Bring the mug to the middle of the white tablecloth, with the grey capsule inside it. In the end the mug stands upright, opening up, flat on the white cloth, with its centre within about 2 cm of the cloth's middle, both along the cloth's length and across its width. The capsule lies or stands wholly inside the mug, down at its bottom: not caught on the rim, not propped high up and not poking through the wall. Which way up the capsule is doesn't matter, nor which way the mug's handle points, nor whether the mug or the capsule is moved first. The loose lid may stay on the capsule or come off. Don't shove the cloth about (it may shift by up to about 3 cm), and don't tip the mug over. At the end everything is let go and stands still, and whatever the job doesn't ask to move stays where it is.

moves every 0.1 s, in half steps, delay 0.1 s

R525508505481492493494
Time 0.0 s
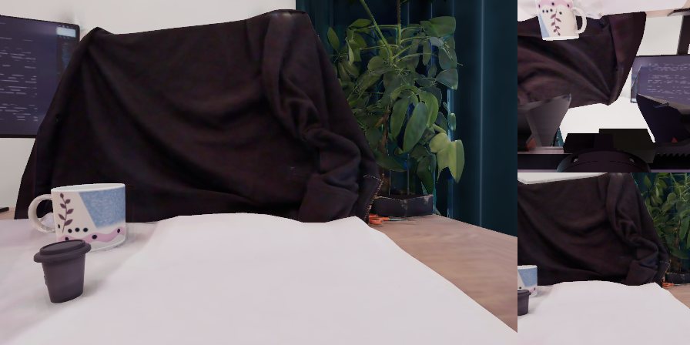C501 R419483294495505600400494495088

R549516512461486487494
R561522515443472483487
R567528516432462477490
R574538516427460474485
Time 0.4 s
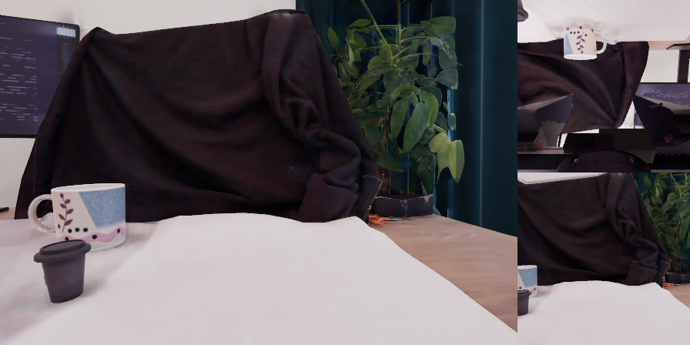C501 R432486296491535593400500491076

R576548512426460473490
R576560505423462474489
R578566501421466472493
R565570496425470475500
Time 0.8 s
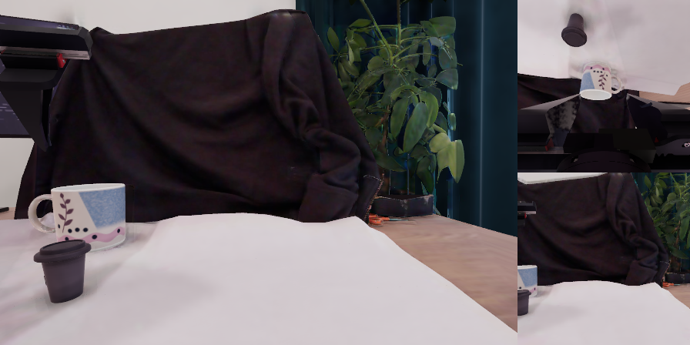C501 R448495301482576562406505467060

R552572494430472478500
R531560490445478484500
R518550489459484487500
R503526490477490496500
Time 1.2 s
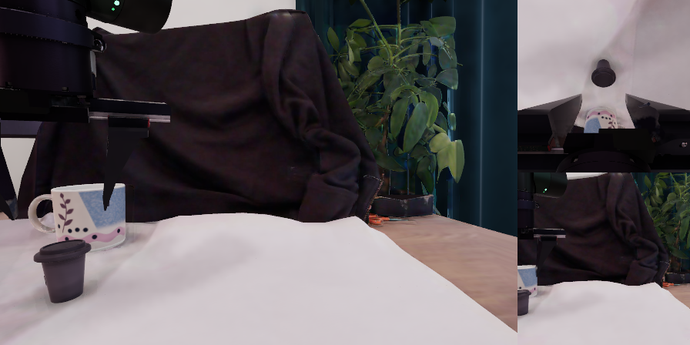C501 R458507301488596525413501451058

R499512495488496500500
R496502495
R495504497
R495504497
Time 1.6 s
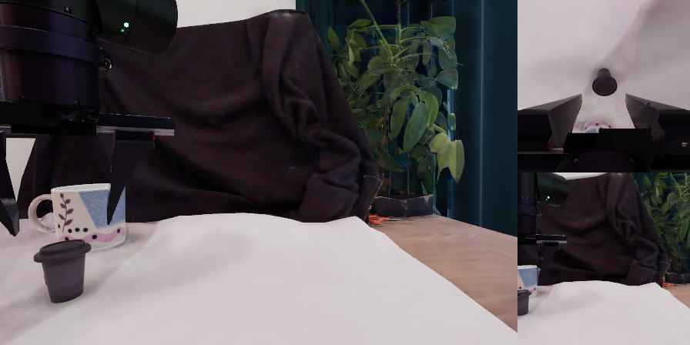C501 R459509300489598518414500449058

R497502498
R497502498
hold
hold
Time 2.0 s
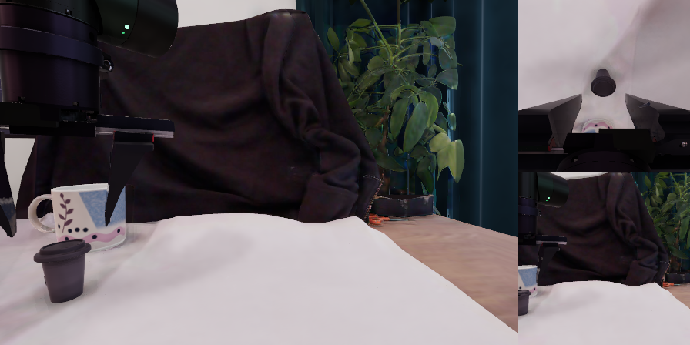C501 R459509300489598517414499449058

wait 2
R499510502500500500490
R499518502500500500490
R500522500500500500494
R500520500
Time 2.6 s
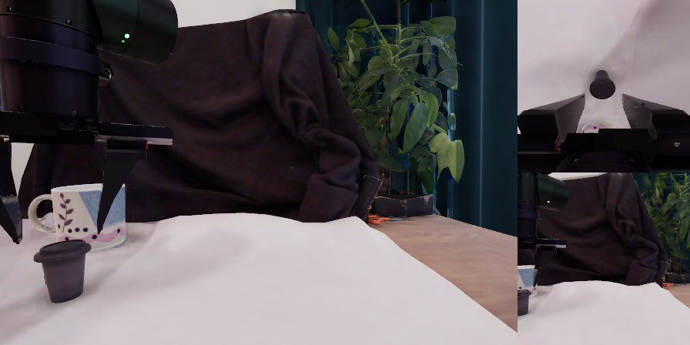C501 R458511300488598516414498449048

R500520500
R502518501
R502518501
R500516500
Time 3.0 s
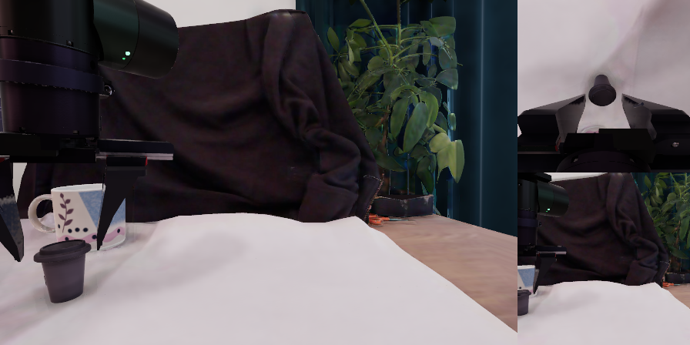C501 R458514300488598516414498448047

R500510500503500499472
R500504500503500499472
R500500500500500500484
R500500500500500500484
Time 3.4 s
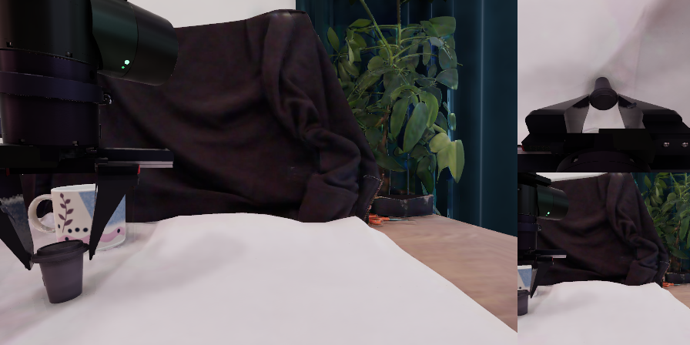C501 R458516300488598517414498448036

R500500500500500500484
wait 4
R497466510
R493430517
R477406544
R461400563
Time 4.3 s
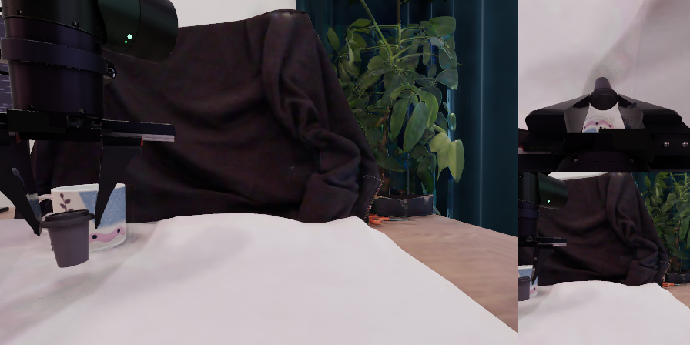C501 R458507304489598518415500448036

R447420587
R444442597496506502490
R444470599496506502490
R449484595496506500490
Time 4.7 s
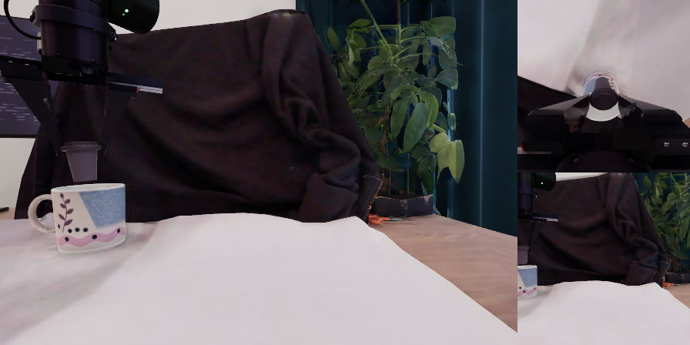C501 R448492323488598519415500447036

R462500573496506500490
R471506553
R489504526
R500502507
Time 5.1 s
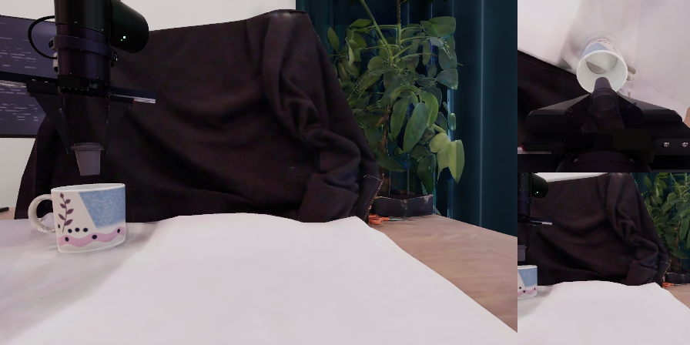C501 R441492337488598517415498448036

hold
hold
hold
hold
hold
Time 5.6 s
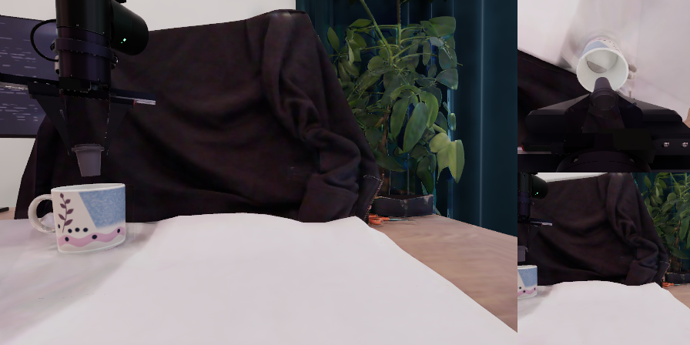C501 R440492337488598517414498449036

R502528501
R503556499
R502570501
R501566505
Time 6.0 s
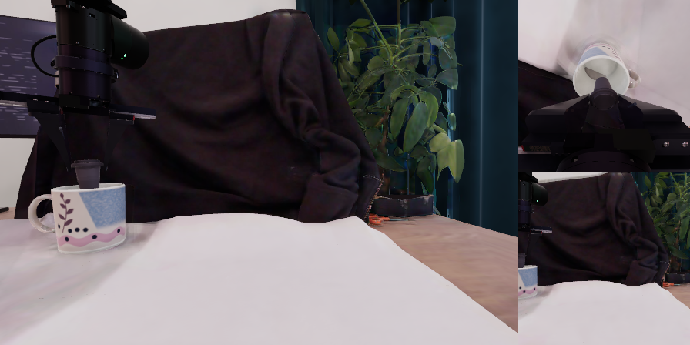C501 R440499336488598515414497449036

R503550506
R503538506
R502526504
R502520501
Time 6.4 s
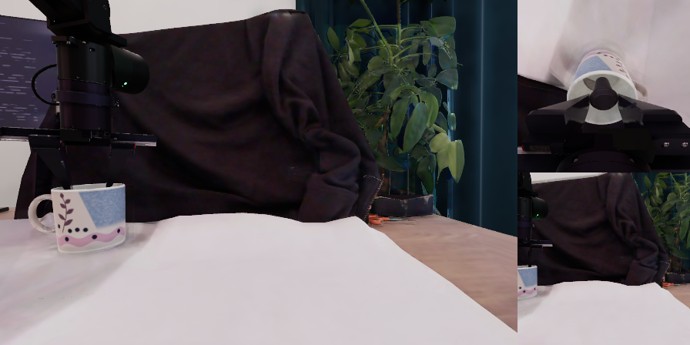C501 R441508337488598516414498449036

R502510501501500498514
R500506500498500499506
R500504500
hold
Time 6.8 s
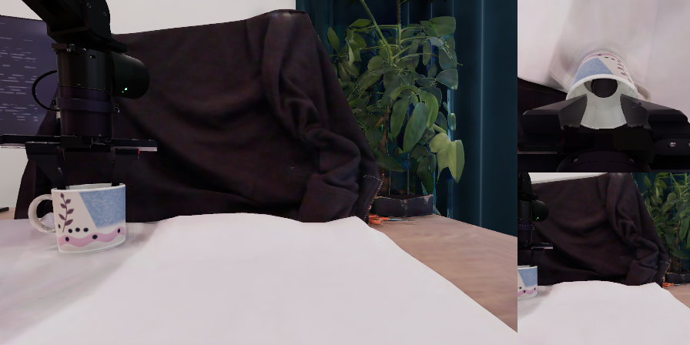C501 R441510337489598517414499449043

hold
hold
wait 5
R500472500
R500446500503498499500
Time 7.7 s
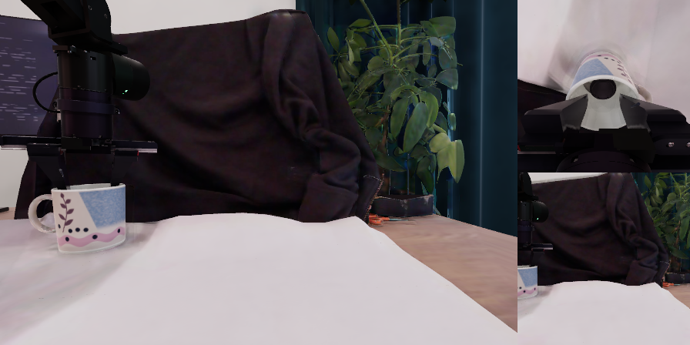C501 R441509337489598516414498449042

R504438500
R509444501
R529468505
R547488511
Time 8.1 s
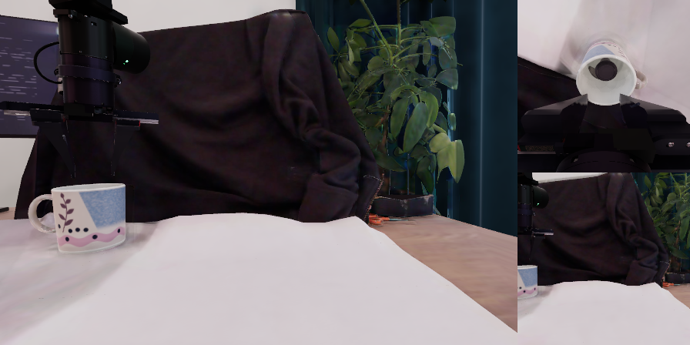C501 R442499339490598518414500449042

R543504509
R528508507
R511506504
hold
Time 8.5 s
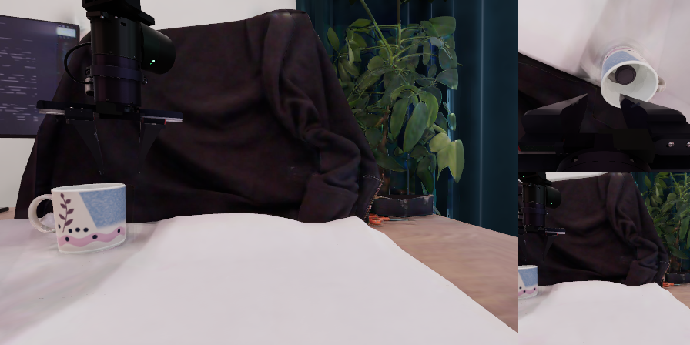C501 R450499341490598517414500449042

hold
hold
hold
hold
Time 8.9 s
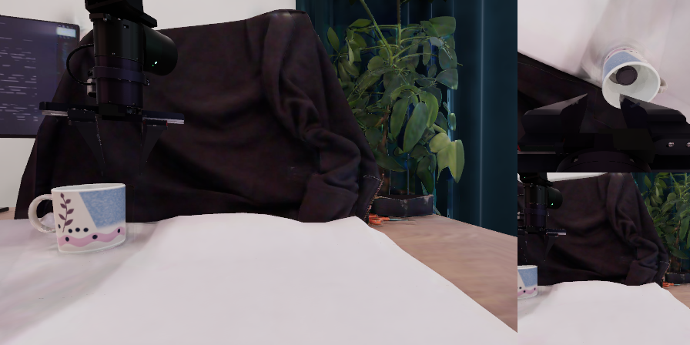C501 R450499341490598517414500449042

hold
R498524499499500502478
R498542499499500502478
R499548502499500502488
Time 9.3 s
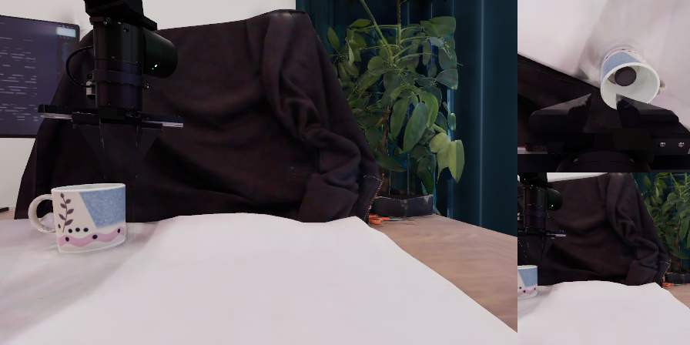C501 R450502340488598516414498448026

R500534504
R501516503502500501479
R502506501502500501480
R500502500500500500493
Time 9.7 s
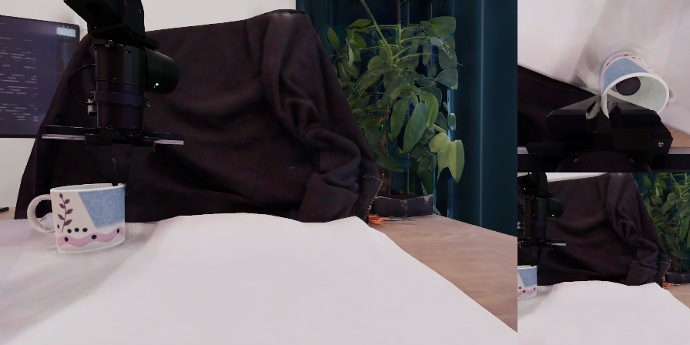C501 R450507341488598516414498448006

R499502497500500500494
R501502498500500500494
R501502498500500500494
R502476492
R504448486
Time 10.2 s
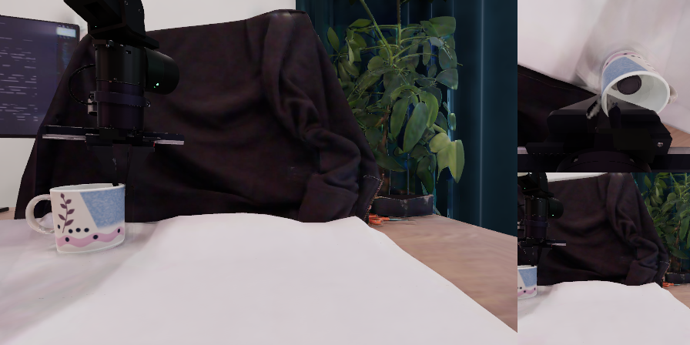C501 R450507341487598517414498448006

R503454488
R499468497
R499486502
R498488503
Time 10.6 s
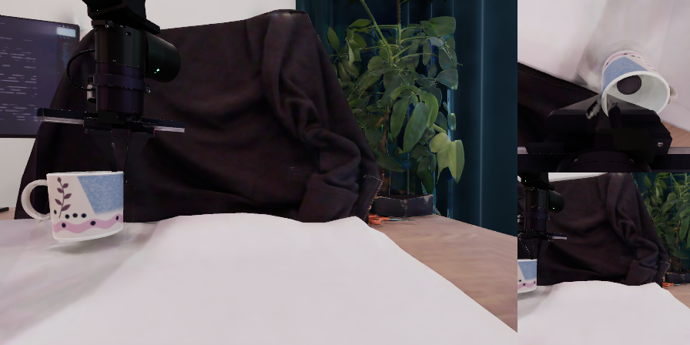C501 R450502339488598515414497449006

R498488503
R498488503
R498490503
R498492503
R499494502
hold
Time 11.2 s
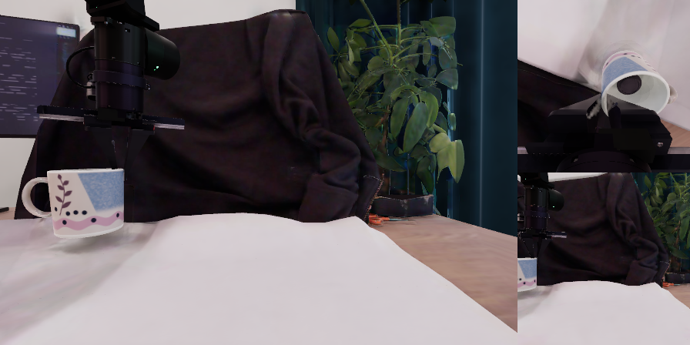C501 R450501339488598516414498448006

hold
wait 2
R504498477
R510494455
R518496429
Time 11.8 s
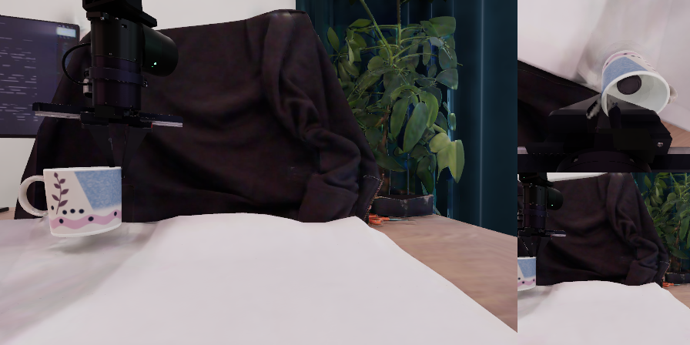C501 R450500336488598516415498448006

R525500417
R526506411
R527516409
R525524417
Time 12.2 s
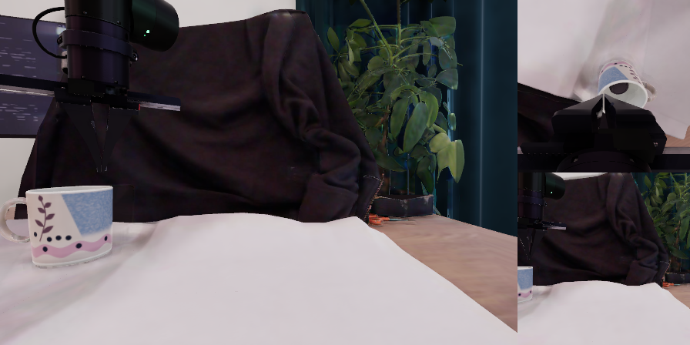C501 R454498320487598518414498449000

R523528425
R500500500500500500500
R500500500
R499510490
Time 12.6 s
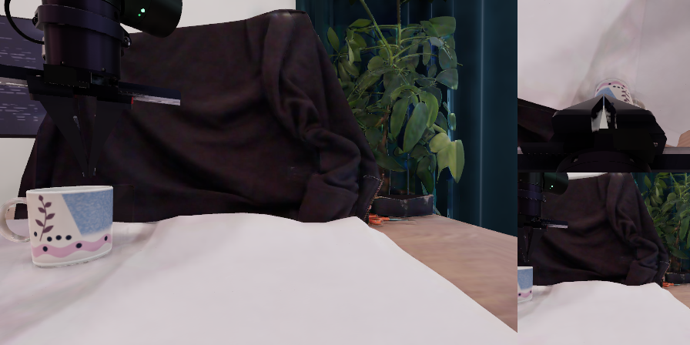C501 R456498313487597520414499449000

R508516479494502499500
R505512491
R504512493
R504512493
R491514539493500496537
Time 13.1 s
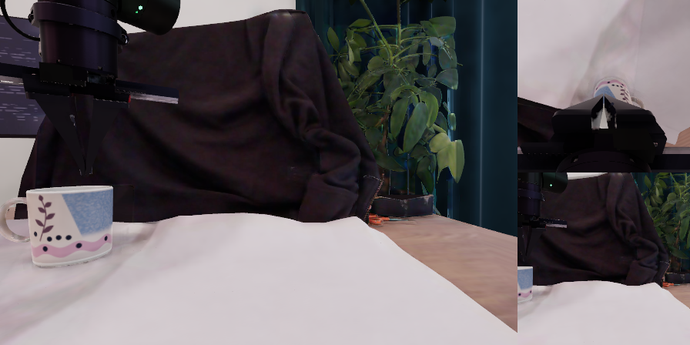C501 R456499312486597520414498449000

R477512586491500495537
R472510595493500496529
R480508574492504498510
R494506534494504499500
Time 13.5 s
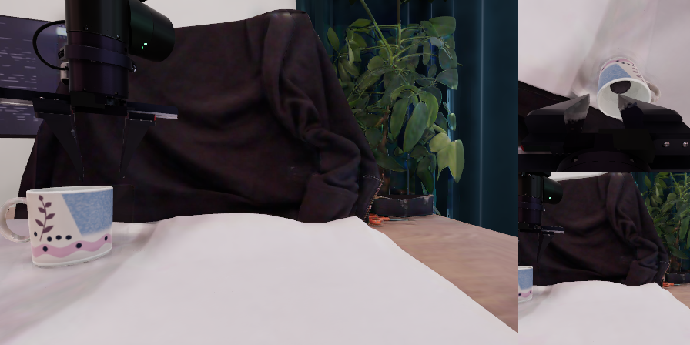C501 R452500327488598517415499447038

R501506505496504500500
R505504496
R505504499
R504504498
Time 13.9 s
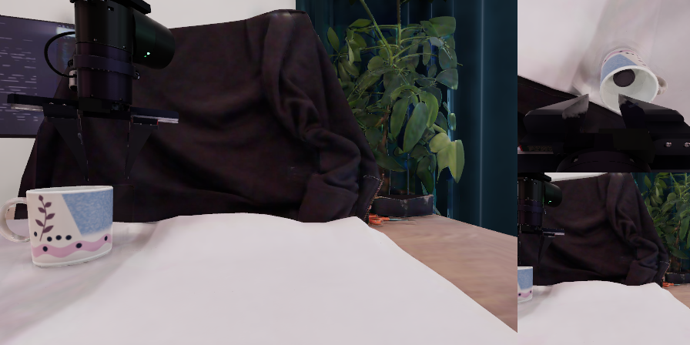C501 R451500330488598516415498448039

R504504498
R504504498
hold
hold
hold
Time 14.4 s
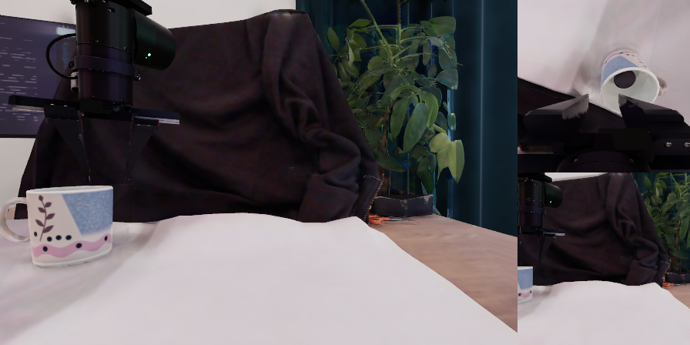C501 R452501329489598515414498448039

hold
R499524502500500500480
R498544503500500500480
R497550505503500499490
R499536506
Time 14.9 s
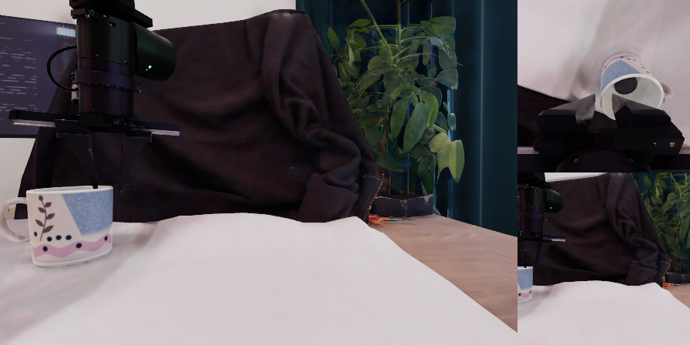C501 R451506329489598514414497449020

R499516506503500499479
R498504503502500501479
R497502501500500500493
R500504500500500500494
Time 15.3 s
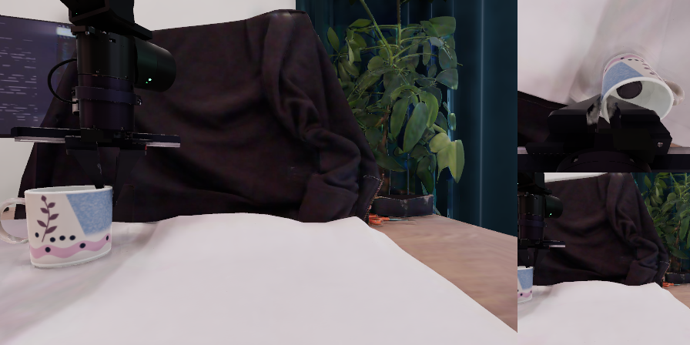C501 R451509330489598516414498449006

R500504500500498500494
R500502500500498500494
R501476494
R503448488
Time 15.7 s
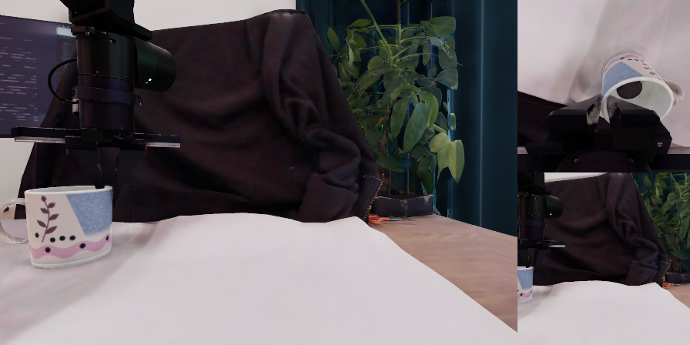C501 R451509330488598516414498449006

R502454489
R498470496
R496488502
R495490504
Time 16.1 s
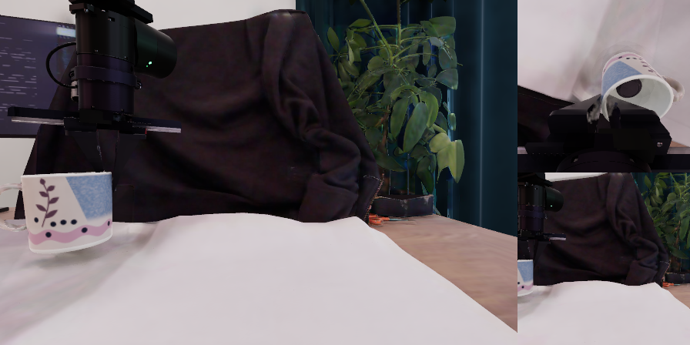C501 R452504328489598514414498449006

R495488504
R495488504
R496492502
R495494501
R496494502
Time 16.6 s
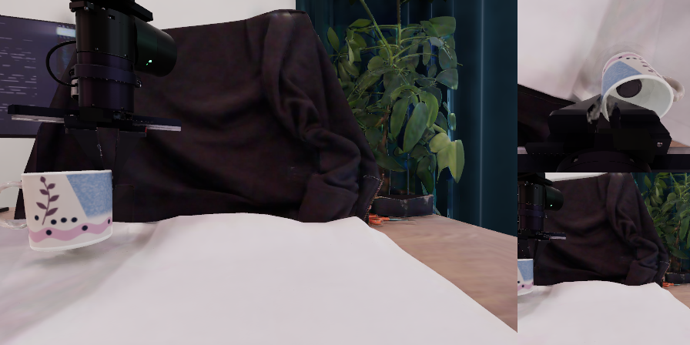C501 R452503328489598515414498449006

R496496502
hold
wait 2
R508496466
R519492432
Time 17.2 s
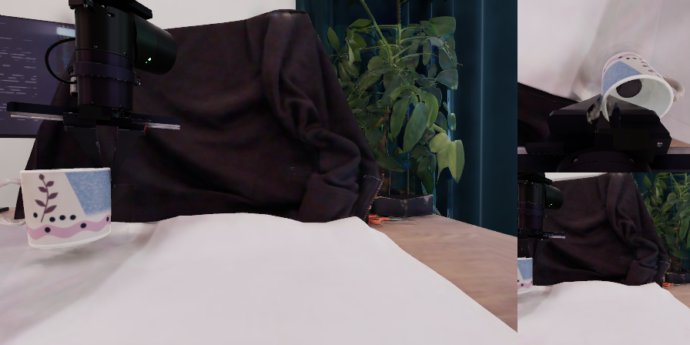C501 R452503328488598516414498448005

R530500404
R534512397501500498495
R524528424
R514536457
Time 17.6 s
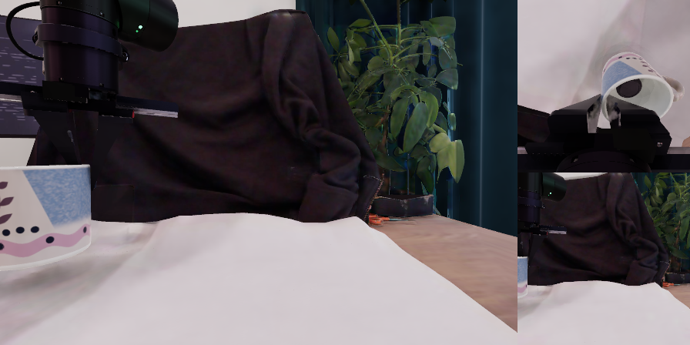C501 R457502310488598516414498450005

R505534487
R502524497
R502514501
R503512499
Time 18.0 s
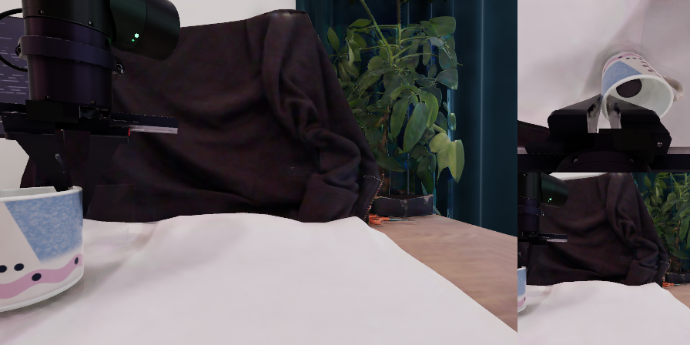C501 R458507307489598517414499449005

R499510497500500500515
R499508497499500502515
R500506496497500501510
R504508493
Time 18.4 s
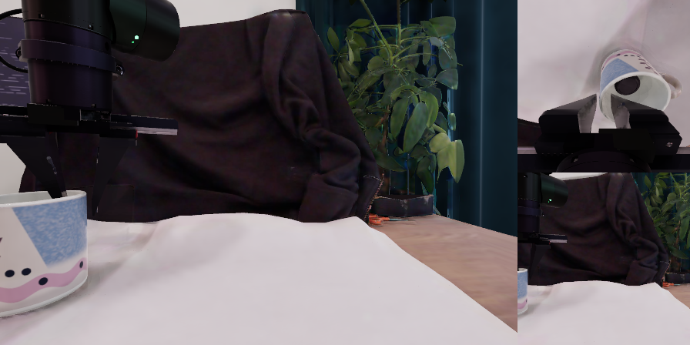C501 R457508307488598518414499448018

R504508493
R504508493
R504508493
R504506493
R503504495
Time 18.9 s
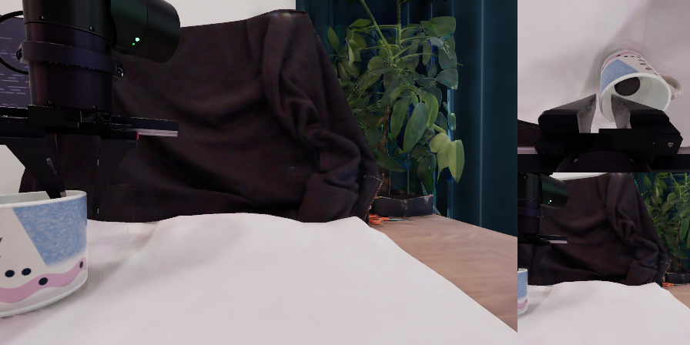C501 R458508307488598518414499448018

R502504497
hold
hold
hold
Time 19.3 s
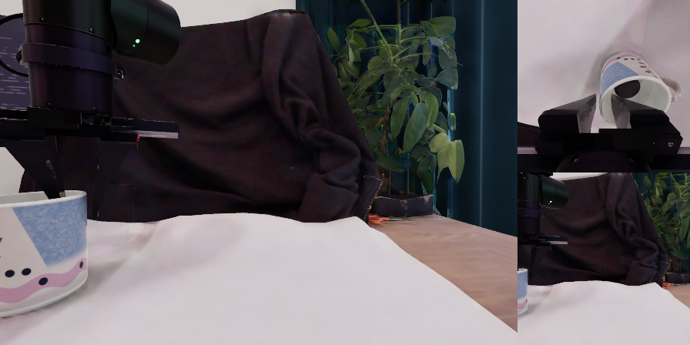C501 R458508307488598517414499448018

R500462500500502500517
R500424500500502500517
R500396493503502499517
R498392480500500500509
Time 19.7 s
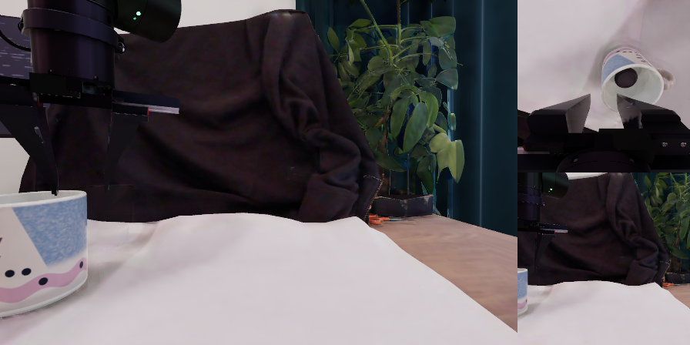C501 R458500307489598517414500449036

R494434483
R494476490
R498496496
hold
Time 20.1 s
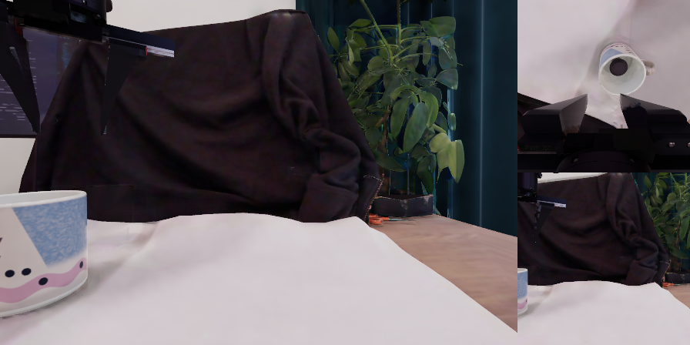C501 R458489304489598517414499449042

R501496503
R501496503
hold
hold
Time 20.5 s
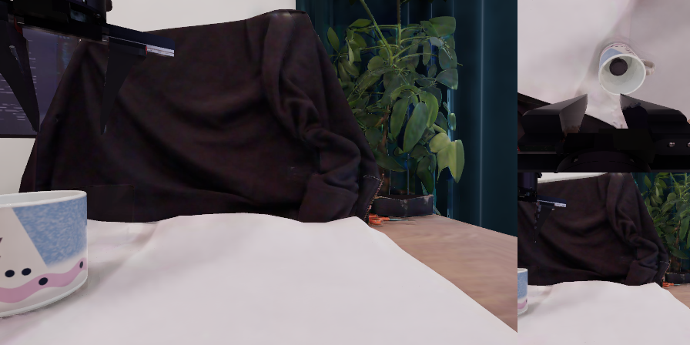C501 R458489304489598517414499449042

hold
hold
hold
hold
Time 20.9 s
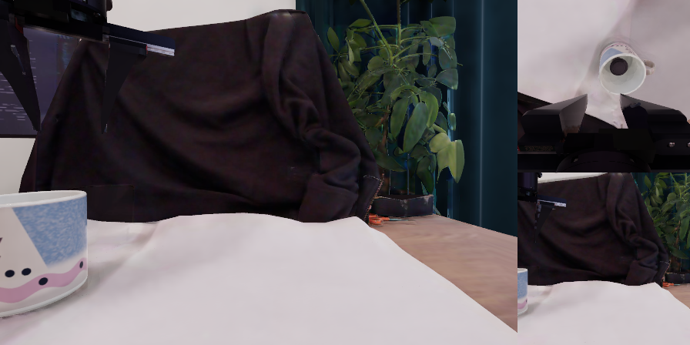C501 R458489305489598517414499449042

hold
hold
hold
hold
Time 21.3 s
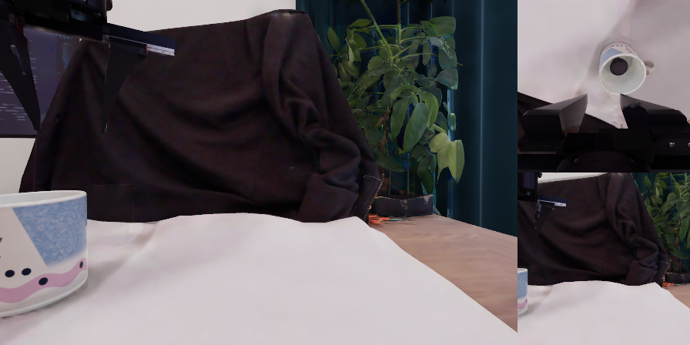C501 R458489305489598517414499449042

hold
hold
hold
hold
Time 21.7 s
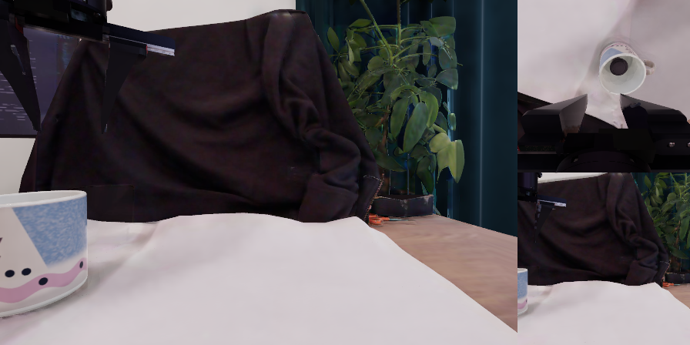C501 R458489305489598517414499449042

done
